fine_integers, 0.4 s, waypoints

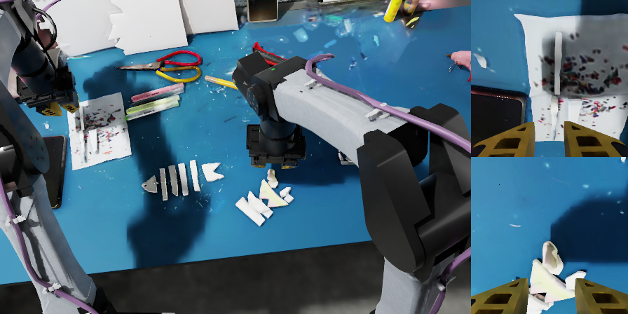R 310 -49 59, -1 0 -100, -3 -100 1, 29. L 423 377 77, -2 0 -100, 29 -96 0, 16. Camera 0 -5 719, 44 4 -90, 2 -100 -3
31038,-4942,5895,31361,-440,-185,2858,42269,37731,7749,-31067,-4647,362,1623

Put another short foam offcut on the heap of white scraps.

31342,-4723,2772,31396,-433,-230,2830,42266,37735,8049,-31079,-4609,293,1642
